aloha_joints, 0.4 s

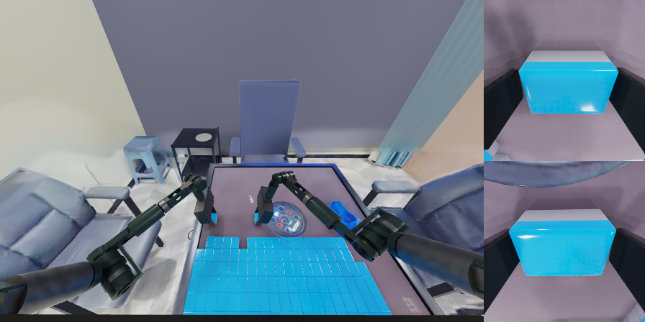R joints -45 93 55 -45 33 81 116, 598 -81 23, 1 22 -98, -100 1 0, 64. L joints -122 -96 129 -65 -25 86 -129, 596 152 24, 0 -22 -98, 100 1 0, 64. Torso joints 84. Base. Camera 101 -2 769, 80 0 -61, 0 -100 0
[-2.122, -1.676, 2.259, -1.142, -0.440, 1.498, -2.252, 0.80, -0.780, 1.629, 0.968, -0.794, 0.576, 1.411, 2.023, 0.81, 0.084, 0.000, 0.000, 0.000]

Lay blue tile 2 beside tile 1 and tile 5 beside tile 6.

[-2.141, -1.670, 2.263, -1.199, -0.451, 1.567, -2.279, 0.80, -0.768, 1.614, 0.966, -0.867, 0.589, 1.484, 2.056, 0.79, 0.084, 0.000, 0.000, 0.001]
